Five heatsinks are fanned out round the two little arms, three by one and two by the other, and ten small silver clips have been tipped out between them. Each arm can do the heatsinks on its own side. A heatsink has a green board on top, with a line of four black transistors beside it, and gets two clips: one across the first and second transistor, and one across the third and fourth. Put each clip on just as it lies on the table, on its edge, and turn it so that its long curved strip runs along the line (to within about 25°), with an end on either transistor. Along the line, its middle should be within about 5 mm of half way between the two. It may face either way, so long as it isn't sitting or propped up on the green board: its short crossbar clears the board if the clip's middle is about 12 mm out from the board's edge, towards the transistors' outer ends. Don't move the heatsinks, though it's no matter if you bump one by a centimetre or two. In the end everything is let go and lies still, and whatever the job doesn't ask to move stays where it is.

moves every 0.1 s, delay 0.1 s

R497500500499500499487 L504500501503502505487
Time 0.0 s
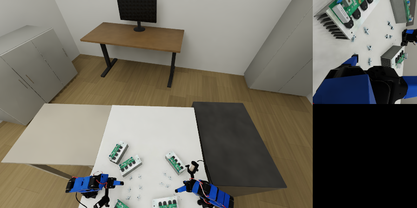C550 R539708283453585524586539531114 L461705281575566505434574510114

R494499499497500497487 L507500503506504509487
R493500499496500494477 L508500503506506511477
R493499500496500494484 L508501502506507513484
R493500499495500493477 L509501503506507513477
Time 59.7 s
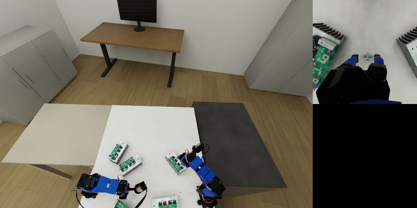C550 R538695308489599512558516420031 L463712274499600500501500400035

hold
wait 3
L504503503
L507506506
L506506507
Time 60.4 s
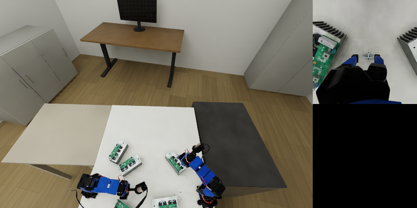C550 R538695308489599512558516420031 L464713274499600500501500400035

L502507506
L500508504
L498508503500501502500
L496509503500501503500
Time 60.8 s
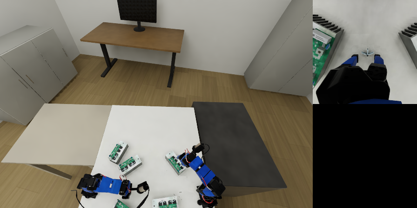C550 R538695308489599512558516420031 L466715274502600500500500400035

L496507503
L496506503
L496507503
L496506503500499502496
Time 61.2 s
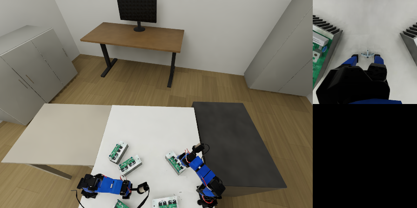C550 R538695308489599512558516420031 L466717274501600500500500400035

L497503503
L497502503
L497502503
L497502503
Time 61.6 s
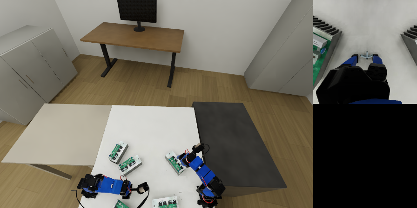C550 R538695308489599512558516420031 L466718274501600500500500400032

L497502503
L498501502500500502480
L499501501500500501480
L499500501500500501487
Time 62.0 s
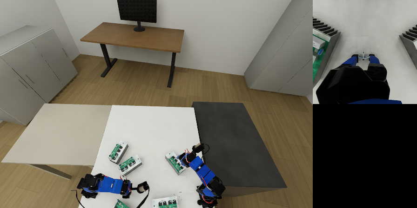C550 R538695308489599512558516420031 L466718275500600500501500400025

L500500500500500500489
L499500500500500500489
L500500500500500500489
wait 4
L500488502500501499490
L502476504500502497490
L497467518500505497490
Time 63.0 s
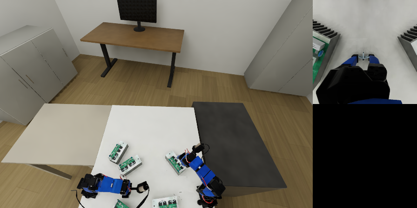C550 R538695308489599512558516420031 L464717276498600500499500400024

L492463531500508497490
L486463541501508497490
L485464544501508497490
L486475539502506497490
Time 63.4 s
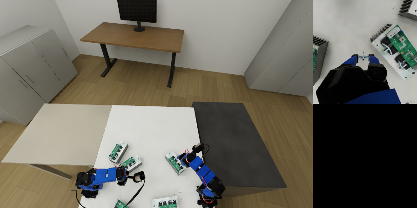C550 R538695308489599512558516420031 L460703289498600500486499401024

L488484534503505495490
L488488532504505496490
L493490521503503496490
L492496521502503499490
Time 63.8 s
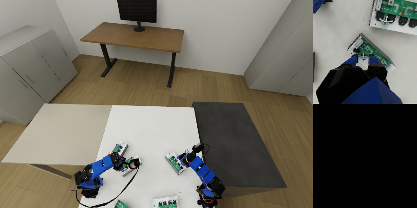C550 R538695308489599512558516420031 L456698303503600502478502403024

L488501528500505502490
L486502533500504502490
L491501523500503501490
L491502522500503501490
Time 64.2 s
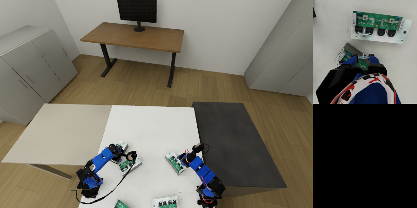C550 R538695308489599512558516420031 L452698315502600503471503404024

L490502524501505500490
L490502523501504500490
L493501520501504500490
L497500512
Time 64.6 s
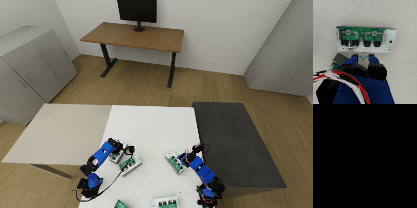C550 R538695308489599512558516420031 L448700324501600503464503407024

L498503507499501501490
L497506506498502501490
L497506506498502501490
L499504506499501501490
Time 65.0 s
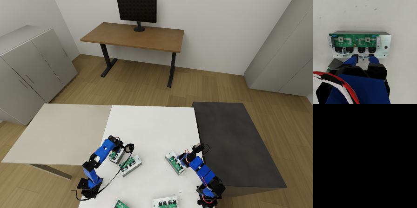C550 R538695308489599512558516420031 L447702327500600500461500408024

L499502505
L499503503500501500490
L500504501
L501506500
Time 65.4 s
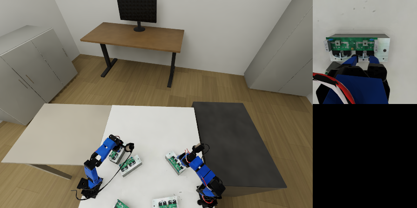C550 R538695308489599512558516420031 L446704329499600499460499408024

L501504501
hold
hold
L501500501500500500514
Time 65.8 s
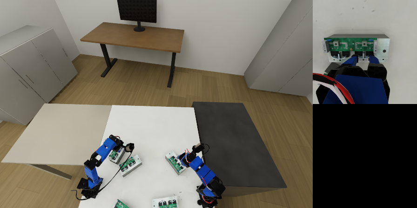C550 R538695308489599512558516420031 L446704329499600499460499408024

L501500501500500500508
hold
hold
hold
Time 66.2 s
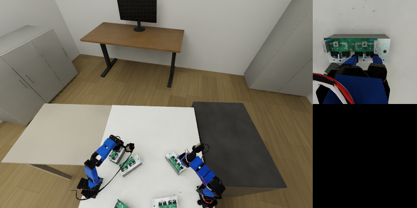C550 R538695308489599512558516420031 L446705329498600498460498408032

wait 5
L499490498502500499500
L498481496504500498500
L486475493506497497500
L474475491508494497500
L475486491505494498500
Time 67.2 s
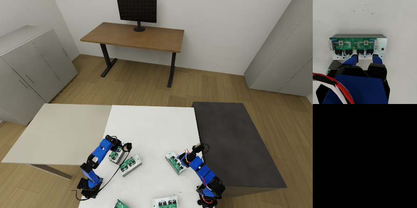C550 R538695308489599512558516420031 L443698328503600507463507407032

L484496493503496499500
L489499496503498499500
L492499498503499499500
L492499498502499499500
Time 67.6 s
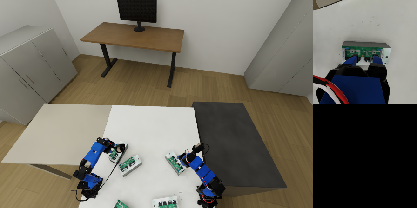C550 R538695308489599512558516420031 L437696326504599510468511406032

L493499498503499499500
L493498498503498499500
L493499498
L495499499
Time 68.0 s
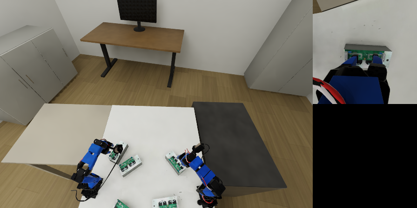C550 R538695308489599512558516420031 L434695325504599513470513406032

L498499500
hold
hold
hold
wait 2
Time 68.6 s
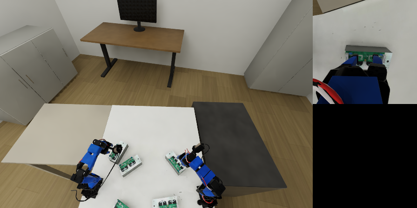C550 R538695308489599512558516420031 L433695325504599513470514406032

hold
hold
hold
hold
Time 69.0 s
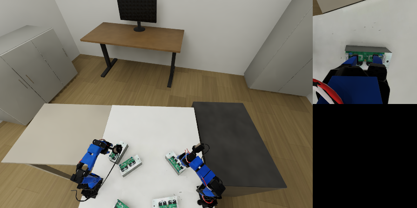C550 R538695308489599512558516420031 L433695325504599513470514406032

hold
hold
hold
hold
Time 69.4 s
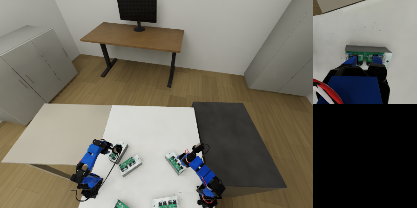C550 R538695308489599512558516420031 L433695325504599513470514406032

done
